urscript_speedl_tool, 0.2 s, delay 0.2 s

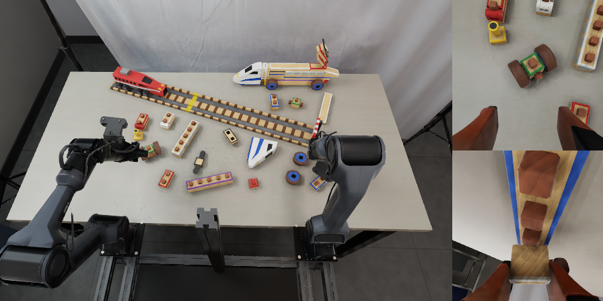R 403 852 473, 66 69 30, -60 25 76, 31. L -312 736 432, 7 86 50, 99 0 -14, 50. Camera 903, -1 86 50, 100 2 0

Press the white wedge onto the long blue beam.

speedl(in_tool([-0.011, -0.008, 0.006, -0.30, 0.34, 0.18]), a=5) # right
rq_move(212) # right
speedl(in_tool([0.000, 0.000, 0.000, 0.00, 0.00, 0.00]), a=5) # left
rq_move(124) # left
